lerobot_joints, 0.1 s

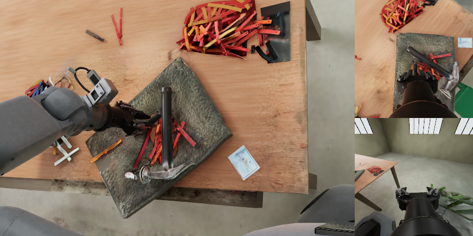R joints -131 50 110 122 50 -36 -55, 297 -458 254, 76 28 -59, 37 -93 2, 90. L joints 94 36 -1 -99 -72 3 25, 313 514 20, 9 -11 -99, -76 -65 0, 29. Camera 145 -39 874, 18 48 -86, 5 -88 -47
{"right_j1.pos": -130.8, "right_j2.pos": 50.3, "right_j3.pos": 110.2, "right_j4.pos": 121.6, "right_j5.pos": 50.0, "right_j6.pos": -35.6, "right_j7.pos": -55.1, "right_grip.pos": 100, "left_j1.pos": 94.3, "left_j2.pos": 36.5, "left_j3.pos": -0.9, "left_j4.pos": -98.6, "left_j5.pos": -71.8, "left_j6.pos": 3.3, "left_j7.pos": 25.1, "left_grip.pos": 33}

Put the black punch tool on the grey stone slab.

{"right_j1.pos": -130.8, "right_j2.pos": 50.3, "right_j3.pos": 110.2, "right_j4.pos": 121.6, "right_j5.pos": 50.0, "right_j6.pos": -35.6, "right_j7.pos": -55.1, "right_grip.pos": 100, "left_j1.pos": 94.7, "left_j2.pos": 36.4, "left_j3.pos": -1.3, "left_j4.pos": -98.6, "left_j5.pos": -71.7, "left_j6.pos": 3.4, "left_j7.pos": 24.9, "left_grip.pos": 31}
